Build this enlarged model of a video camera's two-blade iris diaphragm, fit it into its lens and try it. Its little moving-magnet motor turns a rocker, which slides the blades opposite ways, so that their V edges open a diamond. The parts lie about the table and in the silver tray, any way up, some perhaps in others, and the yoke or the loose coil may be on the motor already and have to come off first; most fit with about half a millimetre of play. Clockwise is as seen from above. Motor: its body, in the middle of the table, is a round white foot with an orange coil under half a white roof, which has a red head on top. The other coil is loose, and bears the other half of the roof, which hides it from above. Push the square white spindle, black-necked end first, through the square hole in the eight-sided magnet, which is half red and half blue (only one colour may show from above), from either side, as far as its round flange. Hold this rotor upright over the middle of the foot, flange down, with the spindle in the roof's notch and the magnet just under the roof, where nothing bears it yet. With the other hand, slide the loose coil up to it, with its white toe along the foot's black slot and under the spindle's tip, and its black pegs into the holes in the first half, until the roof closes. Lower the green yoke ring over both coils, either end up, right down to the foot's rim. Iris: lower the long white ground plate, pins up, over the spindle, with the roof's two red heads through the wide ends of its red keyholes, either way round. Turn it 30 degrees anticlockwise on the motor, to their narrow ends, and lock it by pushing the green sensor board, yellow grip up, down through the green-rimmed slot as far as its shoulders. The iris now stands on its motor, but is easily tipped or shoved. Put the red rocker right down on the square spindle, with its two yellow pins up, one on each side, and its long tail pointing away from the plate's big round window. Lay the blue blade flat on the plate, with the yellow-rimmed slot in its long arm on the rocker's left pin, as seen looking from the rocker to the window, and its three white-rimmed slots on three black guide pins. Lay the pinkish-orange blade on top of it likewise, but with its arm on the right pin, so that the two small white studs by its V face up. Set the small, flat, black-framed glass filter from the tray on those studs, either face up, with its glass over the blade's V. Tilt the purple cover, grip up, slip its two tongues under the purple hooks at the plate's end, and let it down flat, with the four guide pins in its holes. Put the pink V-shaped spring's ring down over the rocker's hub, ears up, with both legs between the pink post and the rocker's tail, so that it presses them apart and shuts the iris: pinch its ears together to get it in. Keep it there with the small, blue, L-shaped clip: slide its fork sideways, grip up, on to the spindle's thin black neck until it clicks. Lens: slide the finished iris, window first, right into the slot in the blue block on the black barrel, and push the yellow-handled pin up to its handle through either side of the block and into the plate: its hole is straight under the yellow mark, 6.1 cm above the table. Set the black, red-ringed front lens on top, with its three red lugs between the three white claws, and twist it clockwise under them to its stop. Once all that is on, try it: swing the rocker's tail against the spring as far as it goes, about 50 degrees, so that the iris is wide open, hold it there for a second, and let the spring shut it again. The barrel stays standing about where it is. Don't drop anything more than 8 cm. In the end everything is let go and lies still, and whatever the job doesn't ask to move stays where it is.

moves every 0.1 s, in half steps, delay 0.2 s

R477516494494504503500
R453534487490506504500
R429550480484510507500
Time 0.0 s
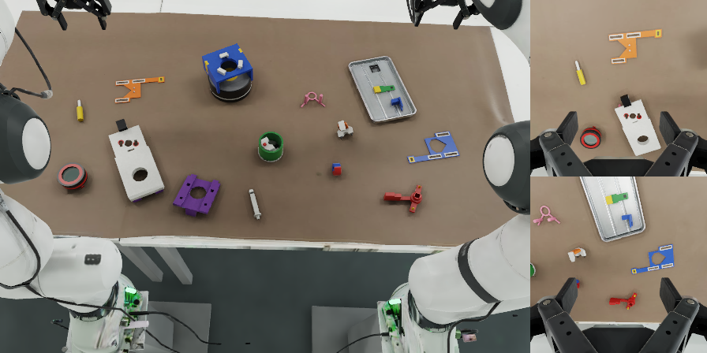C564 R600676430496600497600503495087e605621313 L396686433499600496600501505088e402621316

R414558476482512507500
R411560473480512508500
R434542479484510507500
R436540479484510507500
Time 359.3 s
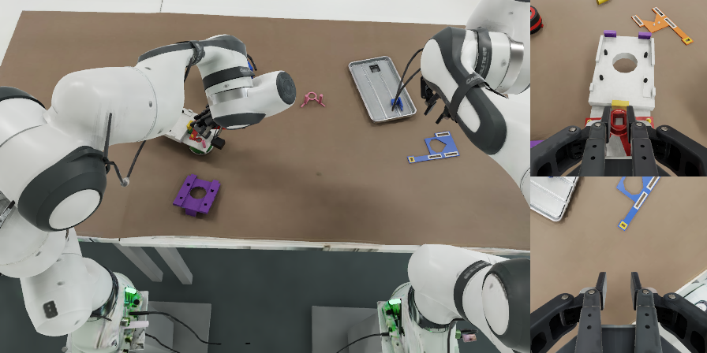C564 R603701386500600501569500428029e595622266 L457733401435573522534502594020e426624313

L501520499
L501526499
L500526500
L500522500
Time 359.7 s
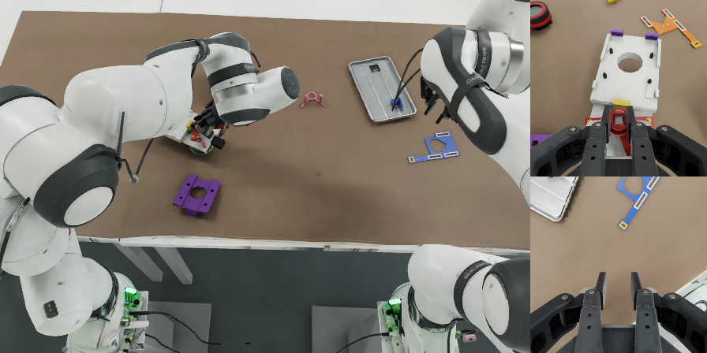C564 R603701386500600501569500428029e595622266 L457735401433572518528502596020e429625315

L501518499
L501514499
L501512499
L501512499
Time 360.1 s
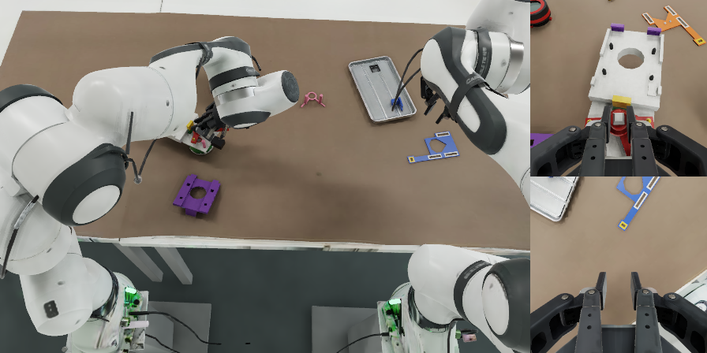C564 R603701386500600501569500428029e595622266 L457737401432572517527502596020e431626316

L501510499
L501508499
L501508499
L501508499
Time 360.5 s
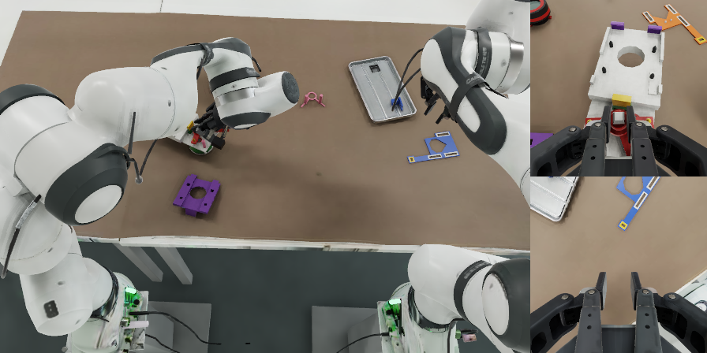C564 R603701386500600501569500428029e595622266 L457738401432572517527503596020e431626316

L501506499
L500506500
hold
hold
hold
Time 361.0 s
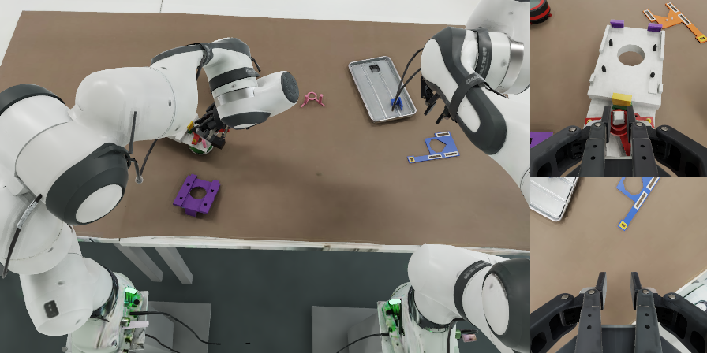C564 R603701386500600501569500428029e595622266 L457739401433572517527503596020e431627316

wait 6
L500502500500502500514
L500502500500502500511
L500502500500502500511
L497502497500500500506
L494498497
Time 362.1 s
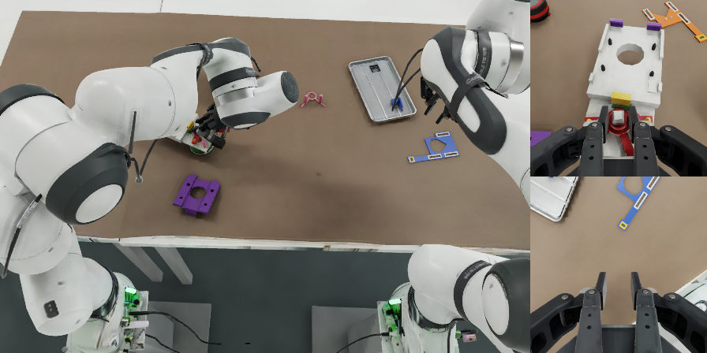C564 R603701386500600501569500428029e595622266 L458739401434573517527502596029e431627316

L494498497
L494498497
L494498497
L496498496
L496498496
L497498497
L497498497
L497498497
L497498497
L497498497
L497498497
L497498497
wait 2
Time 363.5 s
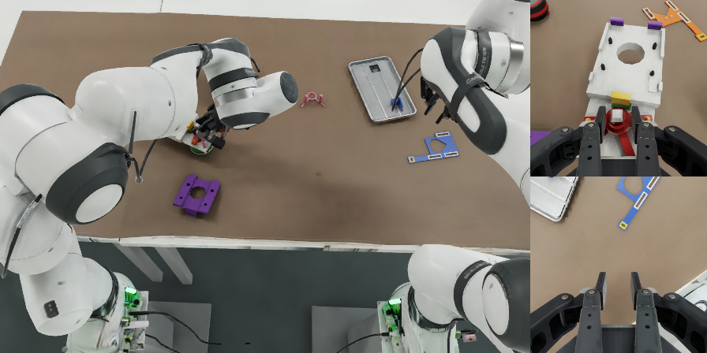C564 R603701386500600501569500428029e595622266 L457740401433573517527502596032e431627316

L504494501
L504494501
L504494501
L504494501
L504494501
R511526503500510500510 L508490500
R523552506500518500510 L516484499
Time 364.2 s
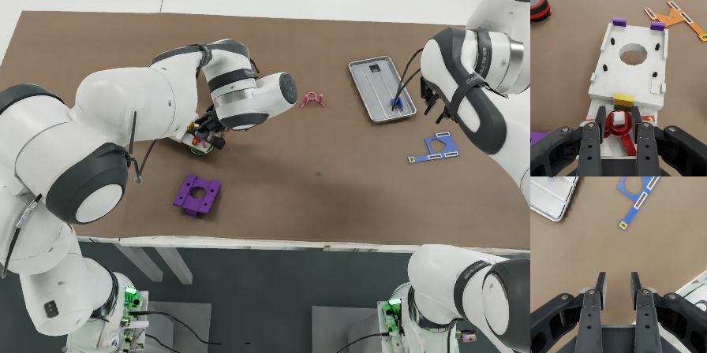C564 R603701386500600501569500428029e595622267 L457740400433572517527503596032e431626316

R537578509500526500510 L523476497
R544596513501530499500 L530470496
R547604513501532499500 L534466494
R534578509501524499500 L528476494
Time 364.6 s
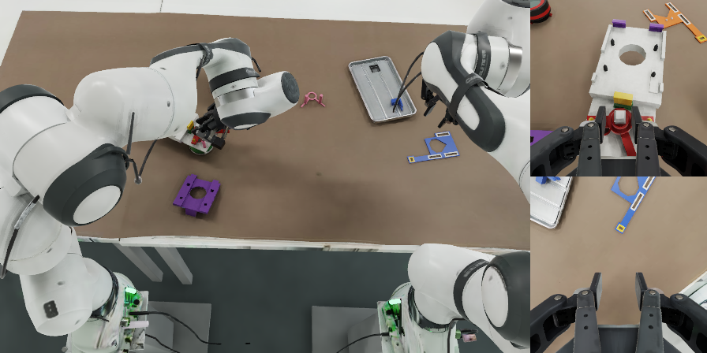C564 R605707387500600500563500423039e595621269 L458738400433572517527502596032e431626316

R533574507503524497500 L516474490496500496500
R534576509503528497500 L504470487494500491500
R540586509504530496500 L497464486494500489500
R533572504504524496500 L496468487494500489500
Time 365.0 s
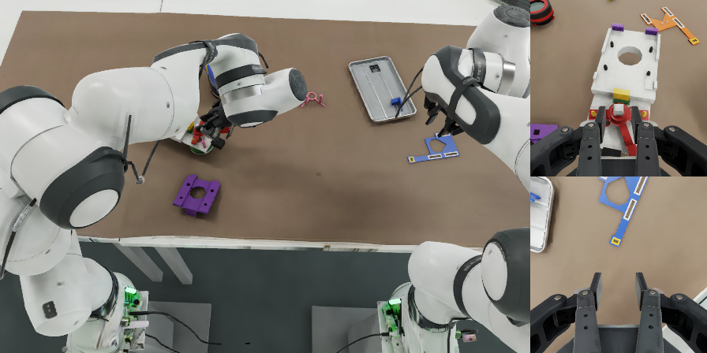C564 R611719389499600499553499415039e596619275 L461733400433572518527501596032e430626315

R533578504503524497500 L469468483493500484500
R534580506504526496500 L443470480492500480500
R538590507504530496500 L422468479489500477500
R531572503504522496500 L435478483490502479500
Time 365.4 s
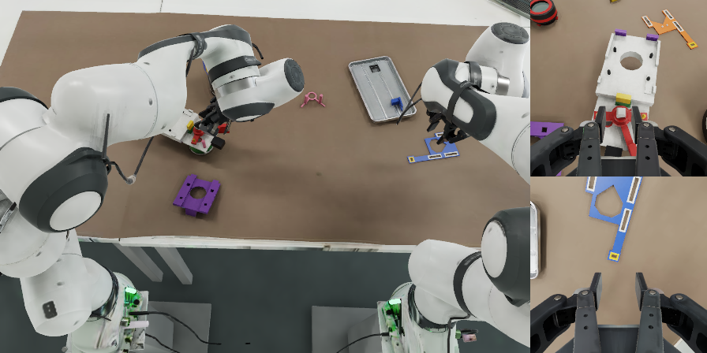C564 R615729390499600499542500409039e597618281 L460728398436575518526499597032e425623312

R527568501501520496500 L431480484492504475500
R523562503501520496500 L429482483492504472500
R523564503503520494500 L421480483492504472500
R520552500503516494500 L438486486493504476500
